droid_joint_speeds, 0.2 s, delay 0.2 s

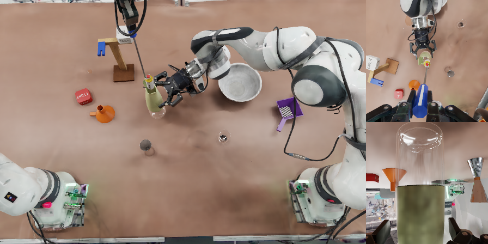R joints 30 47 17 -95 83 118 39, 345 130 140, -49 84 -22, -86 -50 -1, 85. L joints -34 1 -18 -71 1 73 16, 333 133 593, 0 0 -100, -92 -39 0, 18. Camera -82 9 1055, 33 0 -94, -1 -100 -1

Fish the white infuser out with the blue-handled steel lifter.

[-0.16, -0.14, -0.08, -0.12, -0.12, -0.19, 0.02, 0.00, 0.00, 0.00, 0.00, 0.00, 0.00, 0.00, 0.00, 1.00]
